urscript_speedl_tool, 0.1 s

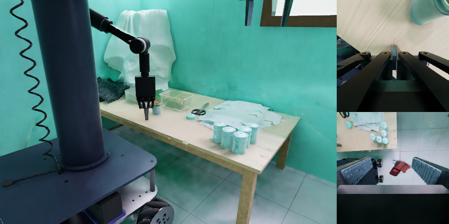R 252 8 641, 1 100 3, 73 1 -69, 84. L -107 437 1055, 1 100 0, 100 -1 10, 0. Camera 452, 0 36 93, 100 0 0

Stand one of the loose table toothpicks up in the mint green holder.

speedl(in_tool([0.000, 0.000, 0.000, 0.00, 0.00, 0.00]), a=5) # right
rq_move(0) # right
speedl(in_tool([0.017, -0.074, 0.003, -0.01, -0.02, 0.39]), a=5) # left
rq_move(255) # left
